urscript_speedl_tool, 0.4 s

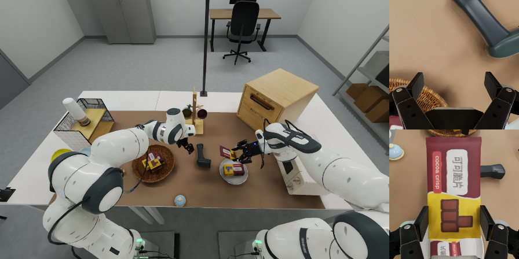R 221 800 486, -77 63 7, 7 -2 100, 66. L -70 864 564, 11 99 -2, 78 -10 -62, 87. Camera 964, -1 76 65, 100 1 0

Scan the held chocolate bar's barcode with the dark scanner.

speedl(in_tool([0.048, 0.006, -0.003, -0.05, 0.24, 0.06]), a=5) # right
rq_move(179) # right
speedl(in_tool([0.051, 0.070, 0.008, 0.11, -0.03, -0.70]), a=5) # left
rq_move(0) # left
